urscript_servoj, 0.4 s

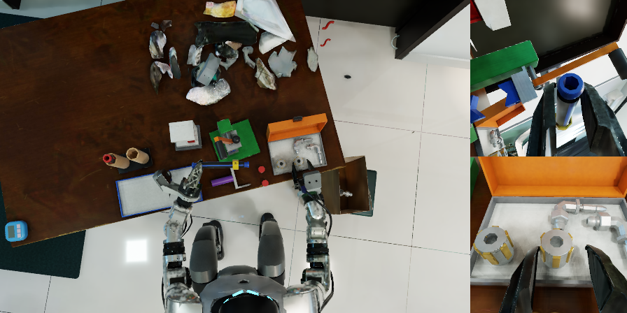R joints -7 -24 -2 12 19 6 12, 346 -211 26, 93 13 -34, 14 -99 0, 40. L joints -14 11 3 16 -89 24 -40, 349 98 165, 80 -43 42, -43 7 90, 18. Camera 261 5 1189, 10 -1 -99, -5 -100 0
servoj([-0.1214, -0.4183, -0.0432, 0.2146, 0.3386, 0.1098, 0.2145]) # right
rq_move(122) # right
servoj([-0.2494, 0.1833, 0.0534, 0.2791, -1.5449, 0.4233, -0.7068]) # left
rq_move(196) # left

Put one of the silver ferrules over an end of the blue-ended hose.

servoj([-0.1599, -0.4064, -0.0335, 0.2776, 0.3301, 0.0812, 0.2289]) # right
rq_move(123) # right
rq_move(255) # left
